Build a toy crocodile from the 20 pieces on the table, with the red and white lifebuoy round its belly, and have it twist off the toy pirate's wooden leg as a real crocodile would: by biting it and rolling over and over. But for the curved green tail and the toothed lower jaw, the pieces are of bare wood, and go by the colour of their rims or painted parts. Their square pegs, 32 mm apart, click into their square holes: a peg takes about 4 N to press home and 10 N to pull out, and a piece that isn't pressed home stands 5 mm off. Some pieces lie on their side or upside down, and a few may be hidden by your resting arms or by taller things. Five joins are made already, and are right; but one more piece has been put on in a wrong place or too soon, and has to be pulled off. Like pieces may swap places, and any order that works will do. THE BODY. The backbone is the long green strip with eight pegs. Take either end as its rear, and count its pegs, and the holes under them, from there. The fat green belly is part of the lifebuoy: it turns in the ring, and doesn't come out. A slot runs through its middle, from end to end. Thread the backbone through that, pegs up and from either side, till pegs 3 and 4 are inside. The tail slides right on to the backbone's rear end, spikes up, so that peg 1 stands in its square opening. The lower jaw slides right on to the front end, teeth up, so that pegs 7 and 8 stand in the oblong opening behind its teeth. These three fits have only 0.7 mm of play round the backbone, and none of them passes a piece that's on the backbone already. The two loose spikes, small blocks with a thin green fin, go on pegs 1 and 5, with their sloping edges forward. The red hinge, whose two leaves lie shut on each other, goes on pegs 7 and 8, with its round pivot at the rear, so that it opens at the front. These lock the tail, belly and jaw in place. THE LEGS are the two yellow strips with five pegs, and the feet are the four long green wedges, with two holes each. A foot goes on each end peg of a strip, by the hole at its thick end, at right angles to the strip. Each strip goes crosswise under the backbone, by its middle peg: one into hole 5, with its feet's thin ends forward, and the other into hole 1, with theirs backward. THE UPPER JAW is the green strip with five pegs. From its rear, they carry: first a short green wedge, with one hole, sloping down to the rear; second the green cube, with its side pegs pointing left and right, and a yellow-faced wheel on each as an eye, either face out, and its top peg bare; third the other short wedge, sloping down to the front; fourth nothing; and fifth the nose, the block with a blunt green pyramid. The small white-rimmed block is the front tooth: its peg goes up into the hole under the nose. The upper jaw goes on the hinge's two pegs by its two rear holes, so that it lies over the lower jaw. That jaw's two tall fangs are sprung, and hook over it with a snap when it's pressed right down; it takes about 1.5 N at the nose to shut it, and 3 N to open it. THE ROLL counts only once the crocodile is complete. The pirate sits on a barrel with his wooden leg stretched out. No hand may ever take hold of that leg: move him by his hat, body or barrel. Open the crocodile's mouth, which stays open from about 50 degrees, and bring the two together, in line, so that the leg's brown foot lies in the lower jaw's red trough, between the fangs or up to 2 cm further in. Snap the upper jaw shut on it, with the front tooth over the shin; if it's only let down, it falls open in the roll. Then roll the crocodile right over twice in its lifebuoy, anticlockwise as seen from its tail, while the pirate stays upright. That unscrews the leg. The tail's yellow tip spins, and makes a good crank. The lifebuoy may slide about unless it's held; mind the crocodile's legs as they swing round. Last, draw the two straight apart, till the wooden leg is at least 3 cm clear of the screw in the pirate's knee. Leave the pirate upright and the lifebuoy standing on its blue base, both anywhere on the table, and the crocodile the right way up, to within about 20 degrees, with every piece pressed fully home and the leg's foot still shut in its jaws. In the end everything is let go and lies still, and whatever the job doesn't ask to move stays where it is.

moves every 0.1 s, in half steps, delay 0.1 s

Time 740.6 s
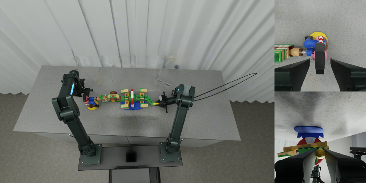C562 R532764361410543497504500400018 L397739367500600500400500496045

L500504500500500500461
L500502500500500500474
L500502500500500500488
L498502500500500500487
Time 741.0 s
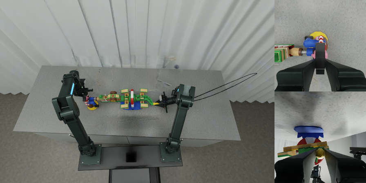C562 R532764361410543497504500400018 L397739367501600500400501496020

L498500500500500500487
L500500500
L500500500
L500502500
L498500500
L498494502502500502490
L498486506504500502490
L496486506
L494484506
L484484505
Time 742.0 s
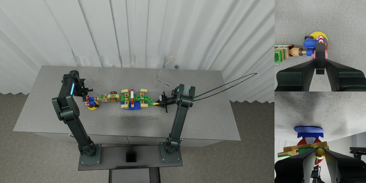C562 R532764361410543497504500400018 L397739367500600500400500496020

L478486502
L462488501
L448490500
L440488502
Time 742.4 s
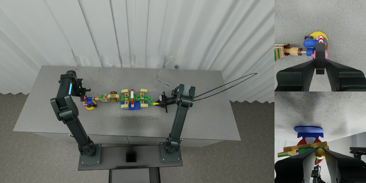C562 R532764361410543497504500400018 L390739366500600501400500495020

L444488500
L466488502
L474488500
L478490502
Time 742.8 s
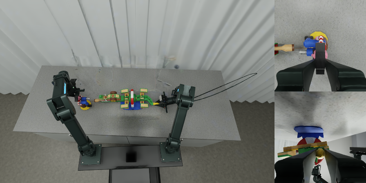C562 R532764361410543497504500400018 L381739366499600501400499495020

L476490502
L482490503
L488490503
L490492503
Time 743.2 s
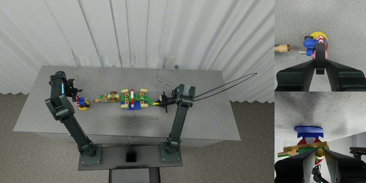C562 R532764361410543497504500400018 L377739366499600501400499495020

L488492503
L494494504500502498490
L500496504
L504500502
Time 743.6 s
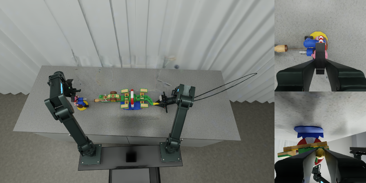C562 R532764361410543497504500400018 L375739366500600501400500495020

L504502502
L506502500
L506502500
L504502500
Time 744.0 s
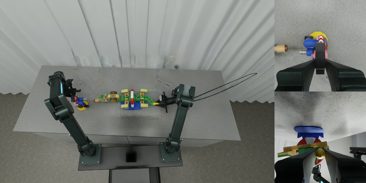C562 R532764361410543497504500400018 L375739366499600501400499495020

L506502500
L506502502
L504502502
L504502500
L504502500
L504502500
L504500502
L504502500
L504500500
R498500500 L502498500
L500496500
R498500500500500500527 L500496500498500498528
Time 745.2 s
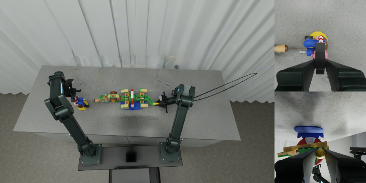C562 R532764361410543497504500400018 L375739366499600501400499496020

R498500500500500500527 L500498502500500498528
R496498500502500502520 L500496498498500500521
R492496499 L492492497
R492494501 L490492497
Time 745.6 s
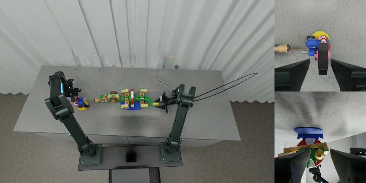C562 R532764361410543497504500400044 L377740366502600501400502496046

R494494504 L490492499
R496496504 L492494497
R498496502 L494498498
hold
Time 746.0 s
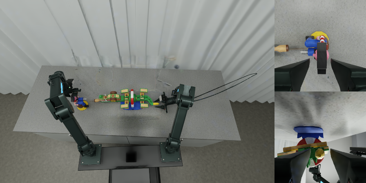C562 R532764361410543497504500400044 L376739366501600500400501496046

R508494501 L498488500
R520490501 L500480500
R540482499 L500458500
R550480496 L502444498
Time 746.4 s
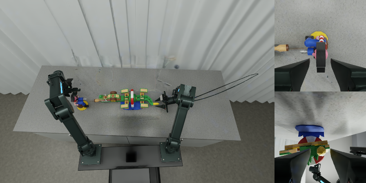C562 R535762362409542498503502400044 L375736366501600500400500496046

R539488491 L502454498
R531490490494498498500 L502464496
R529490490494498498500 L500468496
R533490492 L500468496
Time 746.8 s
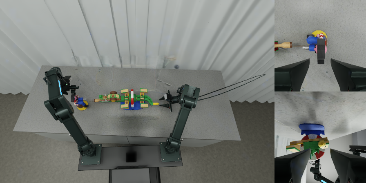C562 R541758363409542499502502400044 L375727367500600501400500496046

R527494490 L500476496
R519496489 L502482496
R517498491 L500486498
R517498493 L500488498
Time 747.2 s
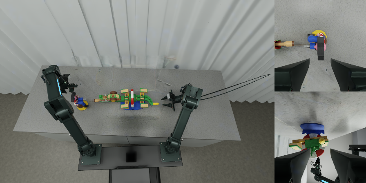C562 R545756363409542499502502400044 L375723366500600501400500496046

R517498491 L500488498
R517498491 L500486498
R513500491 L500490500
R507502490
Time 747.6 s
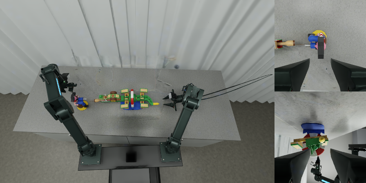C562 R548755363409542499502502400044 L375720366500600501400500496046

R503504492
R503504492
R503504492
R503504492
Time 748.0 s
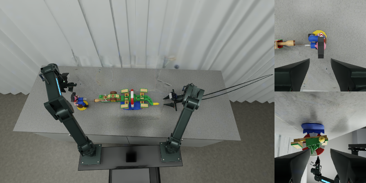C562 R548755362409542498502501400044 L375720366500600500400500496047

R502504494
hold
hold
hold
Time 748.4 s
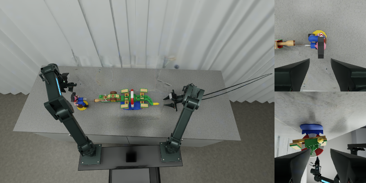C562 R548756362410543497503500400044 L375720366500600500400500496047

hold
hold
hold
hold
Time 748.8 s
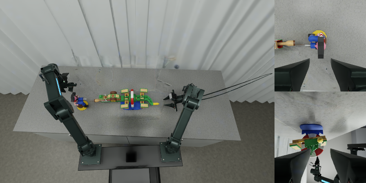C562 R548756362410543497503500400044 L375720366500600500400500496047

hold
hold
hold
hold
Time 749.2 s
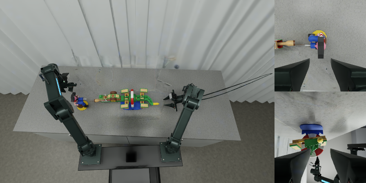C562 R548756362410543497503500400044 L375720366500600500400500496047

hold
hold
hold
hold
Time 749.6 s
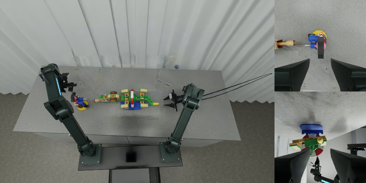C562 R548756362410543497503500400044 L375720366500600500400500496047

done
